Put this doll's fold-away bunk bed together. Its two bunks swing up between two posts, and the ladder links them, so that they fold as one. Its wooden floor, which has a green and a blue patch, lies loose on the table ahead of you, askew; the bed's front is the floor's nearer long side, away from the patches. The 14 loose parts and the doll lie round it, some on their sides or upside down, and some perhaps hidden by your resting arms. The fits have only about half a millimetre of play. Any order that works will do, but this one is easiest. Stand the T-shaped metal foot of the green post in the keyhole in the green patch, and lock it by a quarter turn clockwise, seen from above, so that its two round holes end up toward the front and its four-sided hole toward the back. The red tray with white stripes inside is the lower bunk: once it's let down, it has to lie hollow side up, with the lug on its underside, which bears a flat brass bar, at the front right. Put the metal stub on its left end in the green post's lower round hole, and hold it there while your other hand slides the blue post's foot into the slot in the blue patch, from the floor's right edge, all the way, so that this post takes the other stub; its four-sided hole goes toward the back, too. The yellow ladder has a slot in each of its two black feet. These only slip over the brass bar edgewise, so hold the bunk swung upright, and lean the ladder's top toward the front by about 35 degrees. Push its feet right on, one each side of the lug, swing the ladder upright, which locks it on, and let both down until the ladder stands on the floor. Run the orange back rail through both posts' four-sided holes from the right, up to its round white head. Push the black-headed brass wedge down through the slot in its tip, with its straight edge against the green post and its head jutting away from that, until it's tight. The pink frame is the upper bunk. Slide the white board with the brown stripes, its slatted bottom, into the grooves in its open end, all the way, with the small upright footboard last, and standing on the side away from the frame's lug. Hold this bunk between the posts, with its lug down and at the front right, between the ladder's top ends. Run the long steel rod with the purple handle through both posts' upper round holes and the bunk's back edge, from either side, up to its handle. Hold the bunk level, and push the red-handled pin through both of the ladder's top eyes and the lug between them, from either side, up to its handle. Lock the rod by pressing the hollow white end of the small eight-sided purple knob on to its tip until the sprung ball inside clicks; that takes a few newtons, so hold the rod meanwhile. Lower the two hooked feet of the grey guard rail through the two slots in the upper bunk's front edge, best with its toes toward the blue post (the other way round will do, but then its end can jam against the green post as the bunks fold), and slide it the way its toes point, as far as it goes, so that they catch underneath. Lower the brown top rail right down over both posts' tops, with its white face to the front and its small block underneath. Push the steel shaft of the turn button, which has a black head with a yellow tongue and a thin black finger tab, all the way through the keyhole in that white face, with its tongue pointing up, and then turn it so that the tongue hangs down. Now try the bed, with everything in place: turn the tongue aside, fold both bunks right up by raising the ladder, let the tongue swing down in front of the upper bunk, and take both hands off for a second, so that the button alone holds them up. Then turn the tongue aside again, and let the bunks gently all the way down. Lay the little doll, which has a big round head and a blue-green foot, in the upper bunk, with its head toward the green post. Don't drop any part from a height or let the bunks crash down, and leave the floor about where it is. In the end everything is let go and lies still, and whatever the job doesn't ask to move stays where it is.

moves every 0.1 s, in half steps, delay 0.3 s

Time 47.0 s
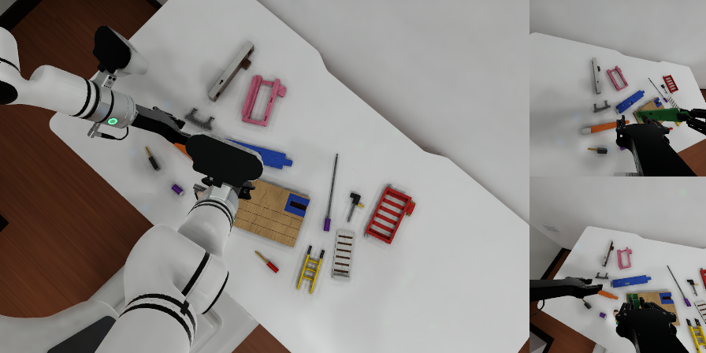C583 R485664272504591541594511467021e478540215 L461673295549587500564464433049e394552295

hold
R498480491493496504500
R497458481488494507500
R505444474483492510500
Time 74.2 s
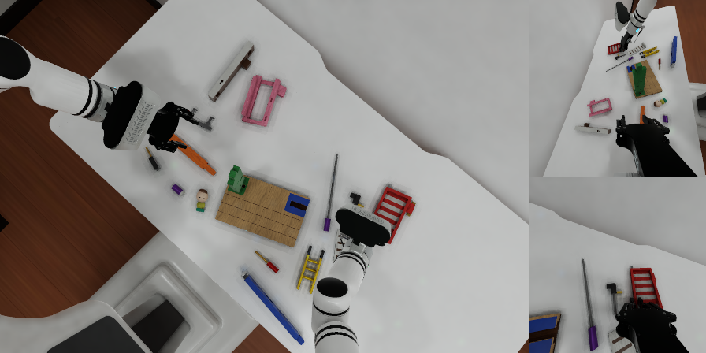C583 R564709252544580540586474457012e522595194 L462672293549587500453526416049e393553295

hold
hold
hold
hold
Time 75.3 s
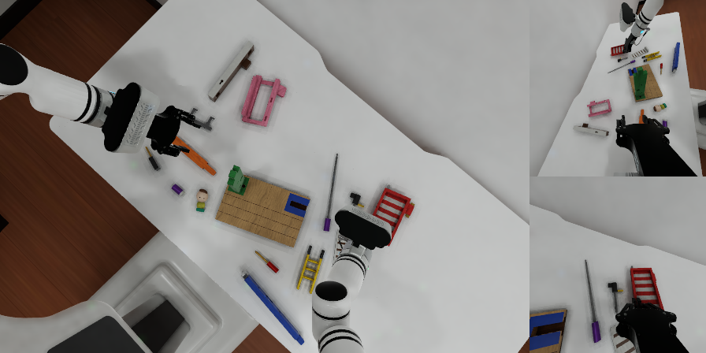C583 R562705251543581540586476456006e525589195 L463672291552585500460525412049e390555294

R468468504506526516495 L503498474486478490500
R458468509509528519495 L499502465482476489496
R462474504507530519495 L497502464482476489500
R462478502505530518496 L499500466482476489500
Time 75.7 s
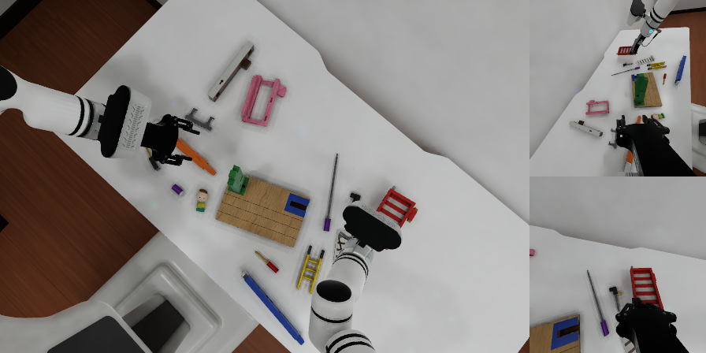C583 R558696251541584537582484444006e530579197 L464671287557582501474520406049e383560292

R459478505507530519496 L499500465482476489500
R459478505505530518496 L499500465483476487500
R462478504504532518496 L499500465481476487500
R459478505505532518495 L497502464478476488500
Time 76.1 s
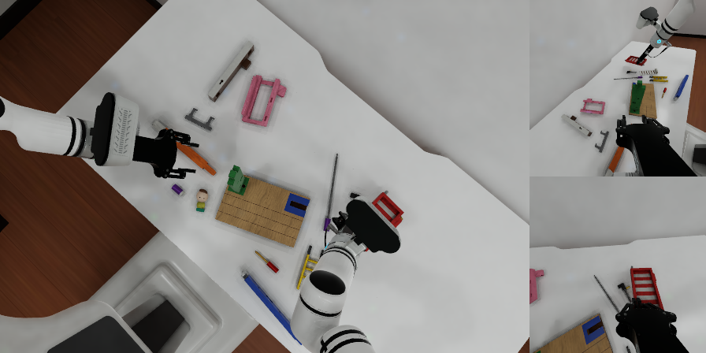C583 R548691251536588532568499427006e530573199 L465670280564576502491509401046e373569287

R460480504504532518496 L501500465480478488500
R460480502502532517496 L504498464479480486494
R459480505504532516496 L504498464479480486494
R460480504502532515496 L501500465478478488500
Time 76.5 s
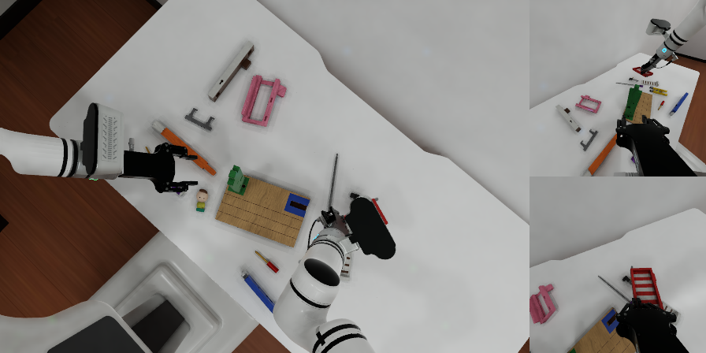C583 R539687251531591527548510413006e530570200 L465669274571570503508496400046e363579278

R458480503502532515496 L503498466477478485500
R459480505502532515496 L506494464477480485500
R458480503500532515496 L503498468477480485500
R460480504500534515496 L505496468479482486500
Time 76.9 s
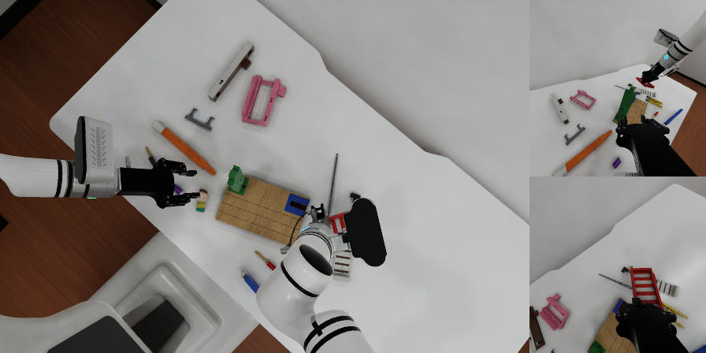C583 R531684251525594522523516404006e529568201 L466669267577563504521481404040e356587267

R458482503499532512496 L503498468476482487500
R458482501499534512496 L506496469477482485495
R456482502499532512496 L504496470477482485495
R458482503497532512496 L504496470475484485500
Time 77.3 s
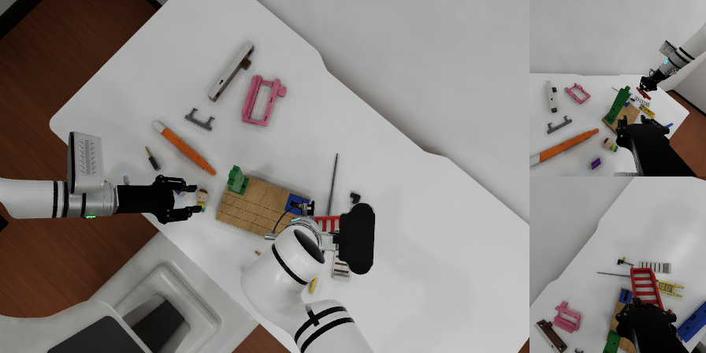C583 R522680252519597516497517402006e527566203 L467668260583556505530463412040e352593254

R456482502497534512496 L504496470475484485500
R456482502497534512496 L504498470476484487500
R456482502497534510496 L504496470475484487500
R458480503497534510496 L505496468475486485500
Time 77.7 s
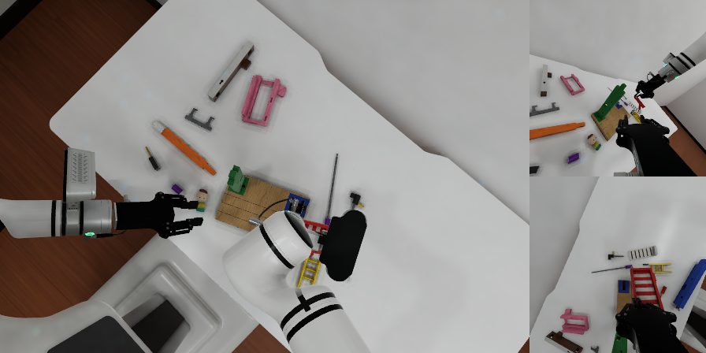C583 R513676252513599510470514406006e525565205 L468667253588547506534445424036e351597242

R456480502495532509496 L505498468475486487500e508512446
R458482503495534509496 L509498467473488486495e512514449
R456484502495530509496 L509498474479490486495
R473490501496518505496 L506500485488492492500
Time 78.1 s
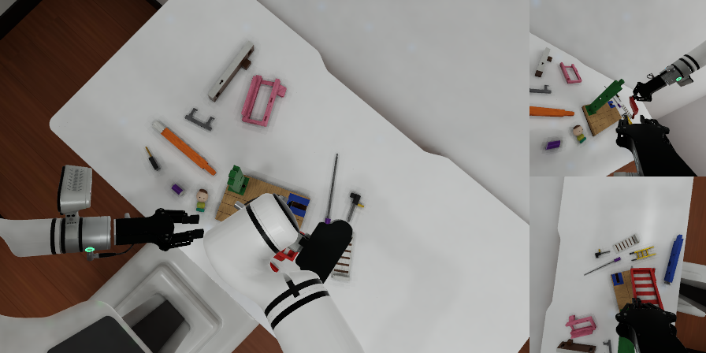C583 R504673252508600505445509417006e521565207 L469666247592540507535429439036e352599233

R479490501497516503496 L511502489489494495500
R479490501497518503496 L516502488489496495500
R477490502497516503496 L515504490491496495500
R481492501498512501496 L514502493493496496500
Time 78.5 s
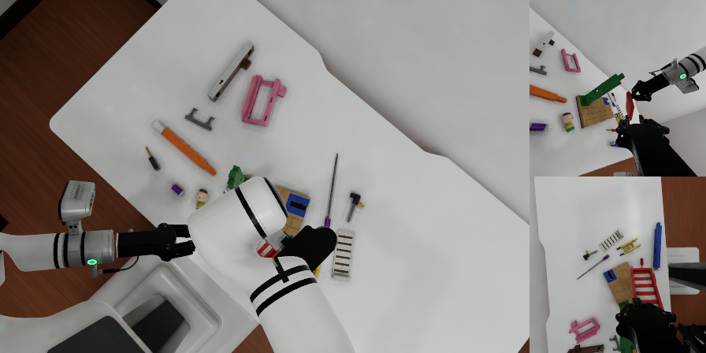C583 R497670252503600501430503429006e518565209 L471666242594534508533419451031e354602226

R485494502498510501496 L514502495
R485494502498510501496 L515502498
R487494503499510502496 L515506500
R485494500499508504496 L514506502
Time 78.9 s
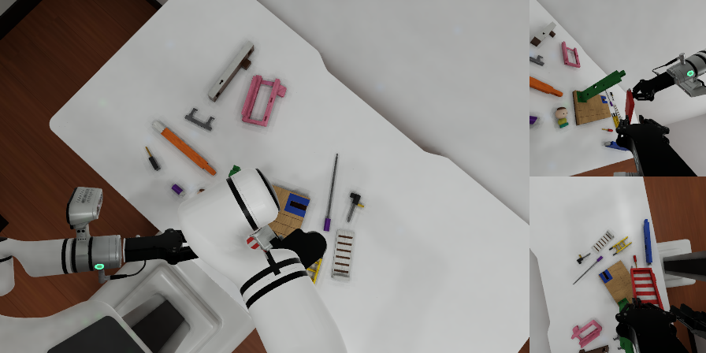C583 R494668252501600499422500437006e516564211 L474666240595531509532416457031e356604224

R489496501 L510504501
R496498501 L504502499
hold
hold
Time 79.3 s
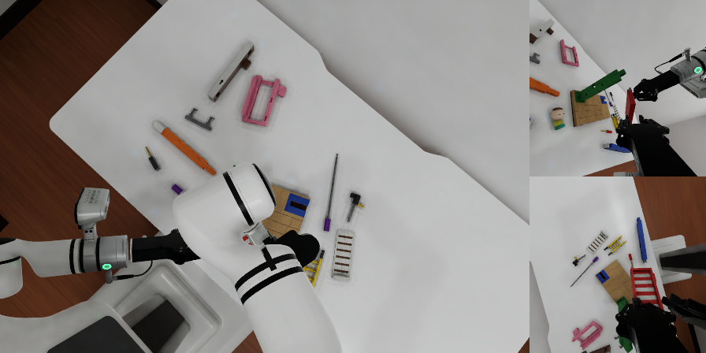C583 R491667252500600498418498442006e515564211 L477667241595531509532415457031e358606224

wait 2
L510508501
L520514501
L518510501
L516506502502502501493
L515506504502502501493
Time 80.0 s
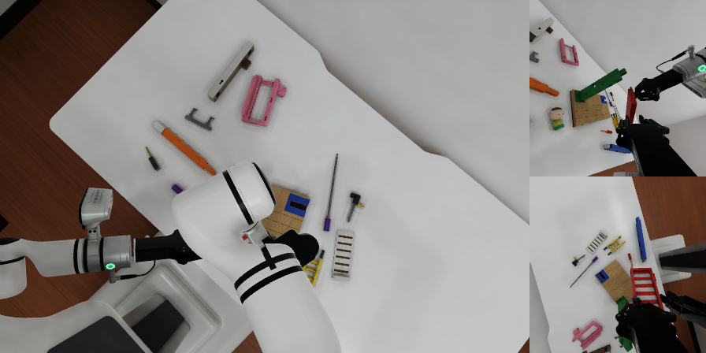C583 R491667252499600498418498443006e515564211 L478668240595531509532415457031e359607224

L515504504500500500495
L510502503
L510502503
L512504503
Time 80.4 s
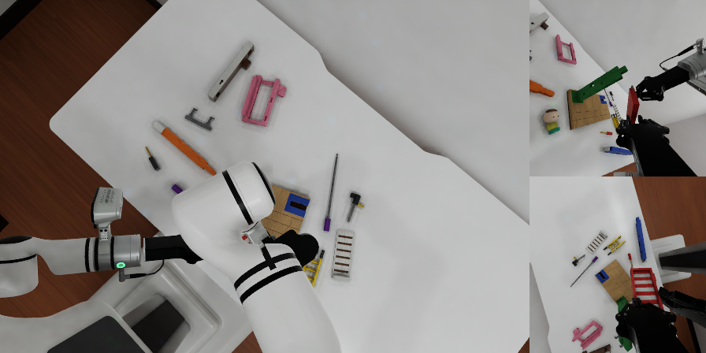C583 R491667252499600498418498443006e515564211 L482670240595532508532416457025e362609225

L509502505
L505500504
L503502505
L503502505500500500493
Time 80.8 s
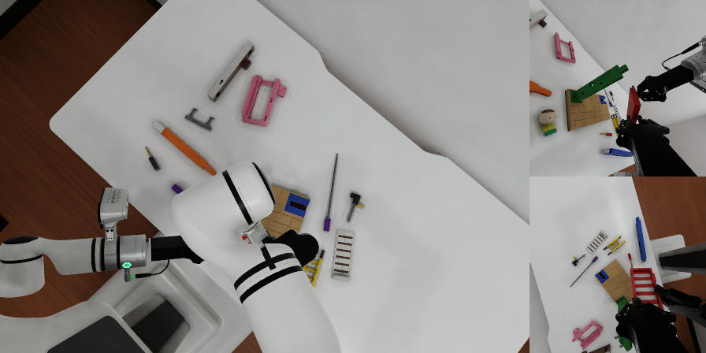C583 R491667252499600498418498442006e515564211 L484671240595532508532415457024e363610225

L503500505500500500493
L503500503500500500479
L501500502500500500482
L501500502501498498487
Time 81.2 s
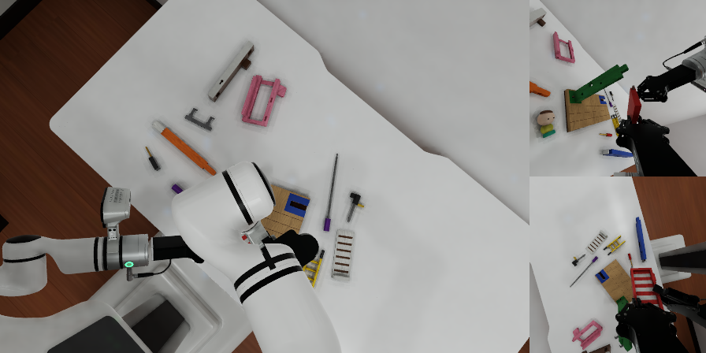C583 R491667252499600498418498442006e515564211 L484671241595532507532415457020e364611226

L501500504501498498487
L499498504500500500487
hold
hold
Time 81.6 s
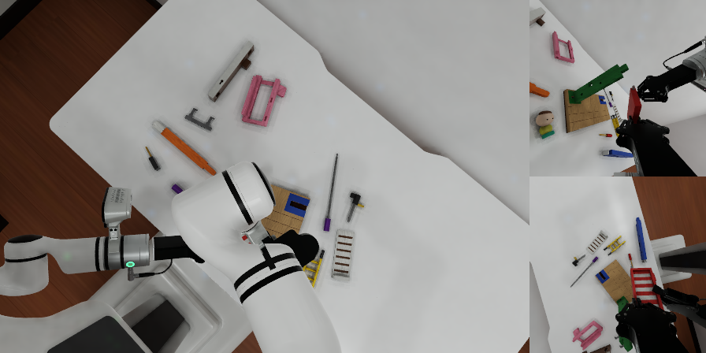C583 R491667252500600498418498442006e515564211 L485671241595531508531415457014e364611226

hold
hold
R500500500498500499514
R500500500498500499507
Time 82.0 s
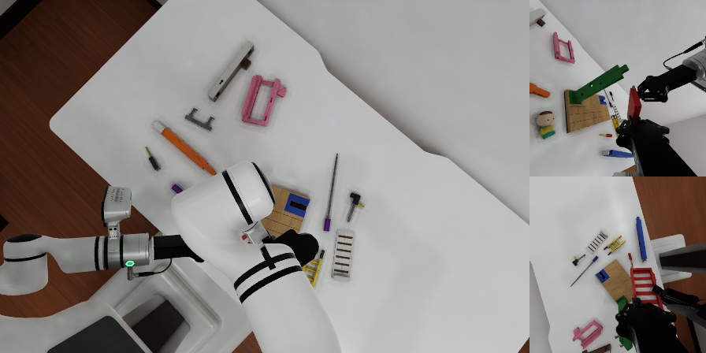C583 R491667252499600498418498442006e515564211 L485671241595532508532416457014e364611226

hold
R503500503
R503500503
hold
hold
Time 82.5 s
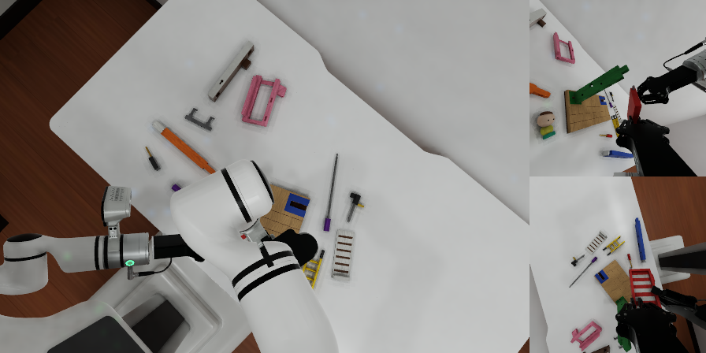C583 R491667251499600497418498442013e515564212 L485671241595531508532415457014e364611226

R501476502502500501505
R501452502500500500505
R514444493504488499500 L524508502487504501490
R526448486508476500500 L546516504474508503490
R539472479508470500500 L558518507471510507490
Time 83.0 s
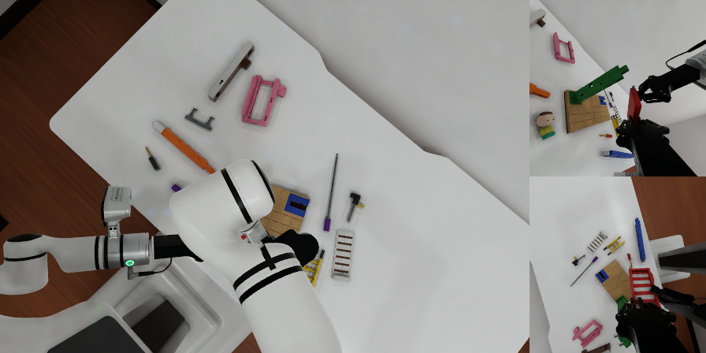C583 R491664252499600497418498443015e516563211 L485671241595531508532415457014e365611228

R543496479511468499500 L560518508471510509490
R543510472511466499500 L548514513470506512490
R545512473511466499500 L535510516469504516490
R543514472511466499500 L525504515470502519490
